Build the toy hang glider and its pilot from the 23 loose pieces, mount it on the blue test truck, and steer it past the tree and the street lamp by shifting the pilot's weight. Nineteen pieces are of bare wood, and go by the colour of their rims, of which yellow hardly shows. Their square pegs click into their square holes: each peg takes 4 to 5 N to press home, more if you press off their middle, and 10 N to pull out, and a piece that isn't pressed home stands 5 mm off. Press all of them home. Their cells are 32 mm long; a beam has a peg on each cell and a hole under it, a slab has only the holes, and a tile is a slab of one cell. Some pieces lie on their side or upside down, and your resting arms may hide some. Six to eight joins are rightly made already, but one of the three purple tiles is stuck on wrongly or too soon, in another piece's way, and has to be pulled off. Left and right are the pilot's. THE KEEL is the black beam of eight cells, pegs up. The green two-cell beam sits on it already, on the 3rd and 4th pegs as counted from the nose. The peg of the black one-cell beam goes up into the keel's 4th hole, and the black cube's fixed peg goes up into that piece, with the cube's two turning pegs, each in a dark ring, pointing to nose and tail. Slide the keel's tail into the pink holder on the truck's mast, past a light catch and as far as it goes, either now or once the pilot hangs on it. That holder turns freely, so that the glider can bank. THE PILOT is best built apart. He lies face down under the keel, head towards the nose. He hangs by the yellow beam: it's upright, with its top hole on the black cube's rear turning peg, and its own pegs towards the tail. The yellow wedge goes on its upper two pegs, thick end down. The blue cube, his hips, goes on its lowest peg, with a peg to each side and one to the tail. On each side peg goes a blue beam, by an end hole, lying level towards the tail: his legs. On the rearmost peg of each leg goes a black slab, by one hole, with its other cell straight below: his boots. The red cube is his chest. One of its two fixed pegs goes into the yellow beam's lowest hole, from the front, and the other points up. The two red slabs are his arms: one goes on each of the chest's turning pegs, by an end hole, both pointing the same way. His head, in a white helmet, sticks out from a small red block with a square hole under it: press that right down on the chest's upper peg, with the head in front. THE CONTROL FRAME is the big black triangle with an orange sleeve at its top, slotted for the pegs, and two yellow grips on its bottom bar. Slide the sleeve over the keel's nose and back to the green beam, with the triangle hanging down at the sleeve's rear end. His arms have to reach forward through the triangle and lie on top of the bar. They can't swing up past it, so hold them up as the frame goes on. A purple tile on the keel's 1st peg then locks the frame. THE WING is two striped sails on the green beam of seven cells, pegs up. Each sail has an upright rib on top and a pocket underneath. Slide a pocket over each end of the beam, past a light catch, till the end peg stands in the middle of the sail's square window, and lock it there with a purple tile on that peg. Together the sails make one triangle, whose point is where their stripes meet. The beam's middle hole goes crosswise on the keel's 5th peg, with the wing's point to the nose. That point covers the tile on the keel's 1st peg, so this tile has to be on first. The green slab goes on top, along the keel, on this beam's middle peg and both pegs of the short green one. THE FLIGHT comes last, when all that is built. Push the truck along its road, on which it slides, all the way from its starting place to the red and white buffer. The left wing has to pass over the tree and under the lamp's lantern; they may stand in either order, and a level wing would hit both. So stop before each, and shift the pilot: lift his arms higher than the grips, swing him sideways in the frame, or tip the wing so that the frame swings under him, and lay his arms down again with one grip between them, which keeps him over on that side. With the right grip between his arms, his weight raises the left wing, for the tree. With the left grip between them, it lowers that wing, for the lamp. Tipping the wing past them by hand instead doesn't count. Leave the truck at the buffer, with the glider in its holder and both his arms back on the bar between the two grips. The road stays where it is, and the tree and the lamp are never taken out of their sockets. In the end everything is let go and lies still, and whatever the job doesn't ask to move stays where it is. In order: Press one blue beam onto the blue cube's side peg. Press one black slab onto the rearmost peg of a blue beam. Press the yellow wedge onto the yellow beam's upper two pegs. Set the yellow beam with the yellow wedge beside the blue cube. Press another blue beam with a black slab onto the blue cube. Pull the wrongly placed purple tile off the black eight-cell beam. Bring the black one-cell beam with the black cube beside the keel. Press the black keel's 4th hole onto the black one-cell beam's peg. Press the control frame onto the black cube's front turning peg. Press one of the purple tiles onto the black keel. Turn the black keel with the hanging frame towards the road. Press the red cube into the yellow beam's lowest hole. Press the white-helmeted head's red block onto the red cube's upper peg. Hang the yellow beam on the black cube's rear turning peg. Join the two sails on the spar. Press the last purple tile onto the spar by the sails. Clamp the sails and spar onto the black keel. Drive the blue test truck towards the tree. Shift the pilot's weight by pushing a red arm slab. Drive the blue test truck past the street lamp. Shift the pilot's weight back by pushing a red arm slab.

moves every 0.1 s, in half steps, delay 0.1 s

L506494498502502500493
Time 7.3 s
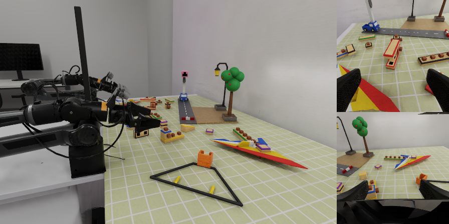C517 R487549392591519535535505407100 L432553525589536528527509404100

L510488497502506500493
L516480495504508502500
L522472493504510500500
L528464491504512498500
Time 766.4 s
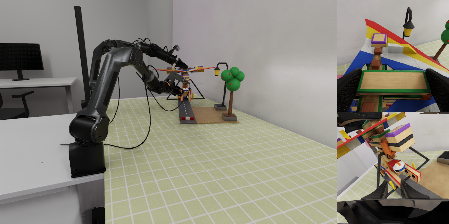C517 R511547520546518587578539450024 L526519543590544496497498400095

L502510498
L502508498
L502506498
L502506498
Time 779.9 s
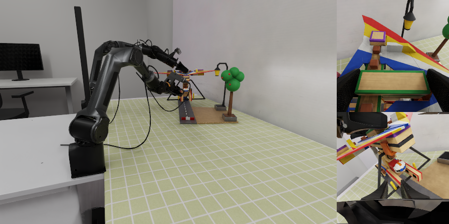C517 R511547520546518587578539450018 L526523543587549494496496400099

R504542502477488471490 L430458498510494497500
R504560504474486467500 L420458500520486497500
R510586507468484462500 L420464506534476492500
R520602507466484460500 L421470514547468486500
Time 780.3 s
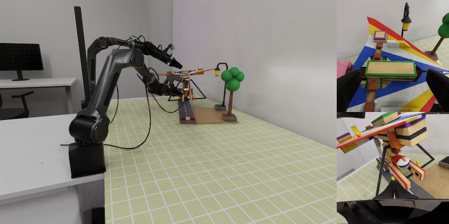C517 R509552521543520588586522453000 L515517542588547501500502400099

R529602514470486468500 L421472510553470477500
R537594518477490475500 L419468512558472469500
R537570524487496485500 L419470514556478465460
R527542515492498492500 L443474511541488472460
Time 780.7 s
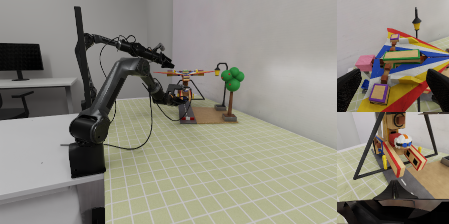C517 R513568523539527588591501459000 L502513543591533527517529406092

R525532517494500496500 L442474503542494468460
R519520511 L432486498544500466460
R516514505 L416496500546502462460
R510514499 L420536500536508472465
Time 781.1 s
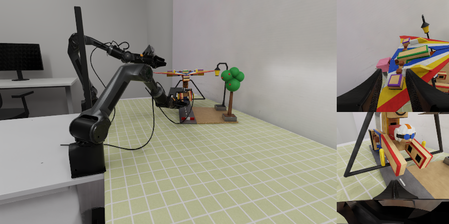C517 R515572526539527588592497460000 L491511543593510536527548416027

R510512499 L426568500525510481481
R510510499 L458592504510510499500
R510510499 L486602507499508510500
R508512496 L517586513493504516500
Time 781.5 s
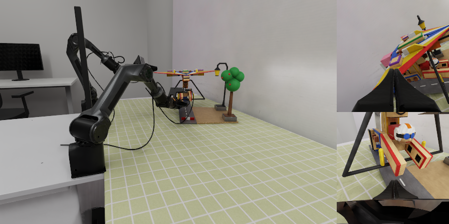C517 R515572526539527588592497460000 L480522544595498531527557422000

R508512496 L531568516493502514500
R508512496 L525538513496500508500
R508512496 L516512509
R510512497 L508498506
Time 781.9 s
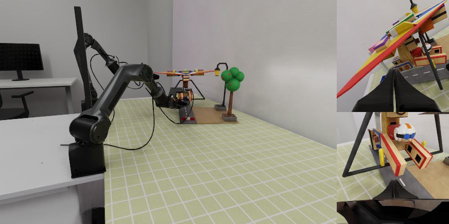C517 R515572526539527588592497460000 L483533545595507530521556420000

R508512496 L506496504
R508512496 L506498504
R508512496 L506498504
R508512496 L506498504
R508512496 L506496504
R508510496 L506496506
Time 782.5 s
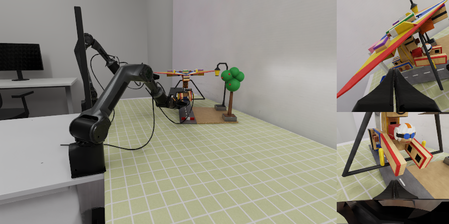C517 R515572526539527588592497460000 L483533545595507530521556420000

R506508498 L504498504
R504502500 L504498504
L504498504
L502498504
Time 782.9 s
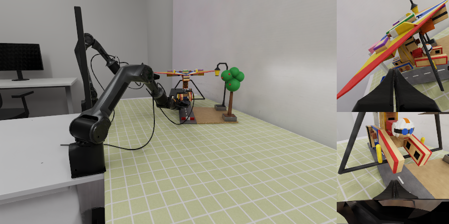C517 R516573525540528587591497460000 L483533545595507530521556420000

L502498504
L502498504
L502498504
L502498504
L502498504
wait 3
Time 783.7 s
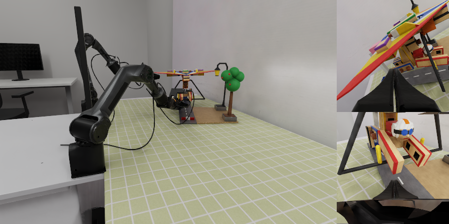C517 R516573525540528587591497459000 L484533546595506530522556420000

hold
R502502508 L508498502500500498500
R503502516502500498500 L516496505
R505504524 L524500509
R506506530 L529504512
